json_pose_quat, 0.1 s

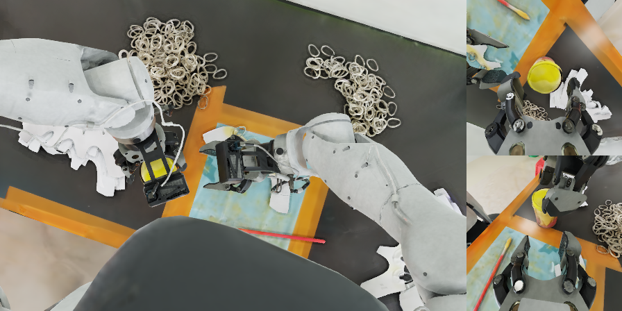R 299 112 59, -45 80 -39, 87 49 -1, 61. L 263 195 84, -25 -24 -94, -69 72 1, 85. Camera 181 7 1038, 16 7 -98, 38 -92 0
{"right": {"position": [0.299, 0.112, 0.059], "rotation": [0.479, -0.422, -0.717, -0.278], "gripper": 0.061}, "left": {"position": [0.263, 0.195, 0.084], "rotation": [0.165, 0.367, -0.913, 0.064], "gripper": 0.085}}

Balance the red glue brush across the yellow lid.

{"right": {"position": [0.287, 0.087, 0.064], "rotation": [0.421, -0.461, -0.740, -0.251], "gripper": 0.026}, "left": {"position": [0.262, 0.195, 0.084], "rotation": [0.166, 0.368, -0.912, 0.065], "gripper": 0.090}}
